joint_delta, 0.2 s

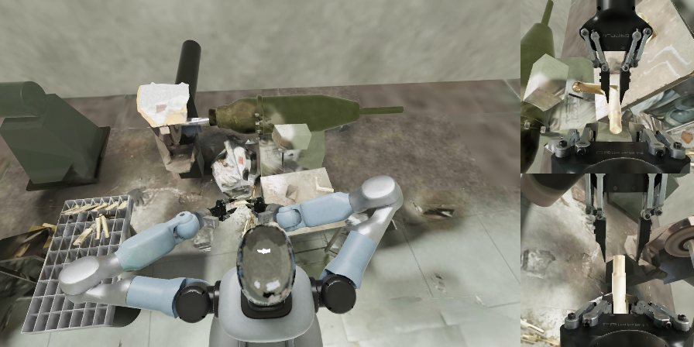R joints -127 -55 80 126 55 -26 23, 459 63 192, 57 58 -58, 71 0 70, 17. L joints 123 11 -79 -131 -22 16 13, 443 113 212, 58 -57 -58, -70 1 -71, 42. Camera -150 13 1352, 55 -2 -83, -5 -100 -1

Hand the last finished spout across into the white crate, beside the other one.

R500500500500500500500483 L515529503513495504475495
